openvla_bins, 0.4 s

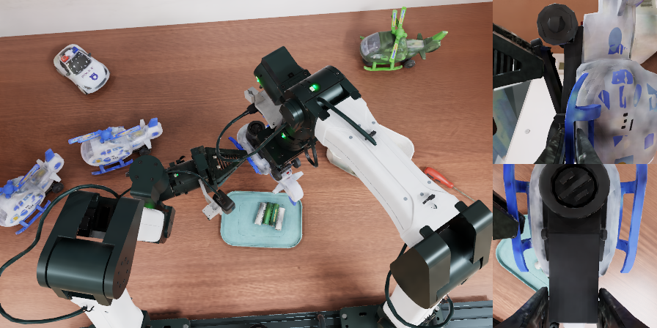R 61 -24 760, -16 28 95, 80 -52 29, 32. L -10 -13 791, 93 -34 12, 0 32 95, 6. Camera 900, 0 -32 -95

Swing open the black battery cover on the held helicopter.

127 128 128 127 127 128 79 126 126 128 128 128 128 0
